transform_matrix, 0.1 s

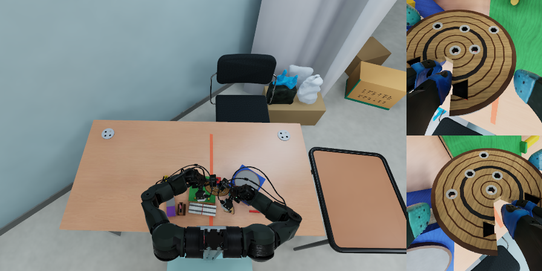R 284 -76 129, 33 44 -83, 39 74 55, 73. L 312 6 135, 10 -45 -89, 6 89 -44, 63. Camera -84 30 1320, 51 1 -86, 1 -100 0
right matrix: -0.860 0.387 0.333 0.284 0.505 0.741 0.443 -0.076 -0.075 0.549 -0.832 0.129; gripper: 0.073
left matrix: -0.993 0.060 0.097 0.312 0.011 0.894 -0.449 0.006 -0.113 -0.445 -0.889 0.135; gripper: 0.063

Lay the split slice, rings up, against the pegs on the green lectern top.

right matrix: -0.858 0.383 0.342 0.285 0.507 0.736 0.448 -0.076 -0.080 0.558 -0.826 0.130; gripper: 0.032
left matrix: -0.994 0.056 0.093 0.313 0.008 0.892 -0.452 0.006 -0.108 -0.449 -0.887 0.135; gripper: 0.022
